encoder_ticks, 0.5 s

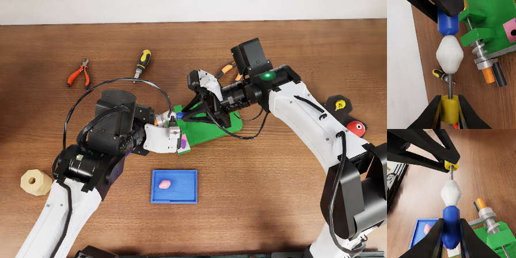R joints 22 108 85 -42 -61 -47, 334 44 209, -14 89 -44, 97 3 -24, 15. L joints -19 68 56 -32 3 83, 326 128 223, 65 -28 -71, -71 12 -70, 16. Camera 39 34 883, 36 0 -93, -2 -100 -1
2300,3278,3013,1574,1350,1515,15,1828,2826,2686,1680,2081,2989,16

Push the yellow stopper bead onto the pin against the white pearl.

2330,3272,3020,1596,1307,1523,0,1781,2847,2689,1692,2170,2972,12
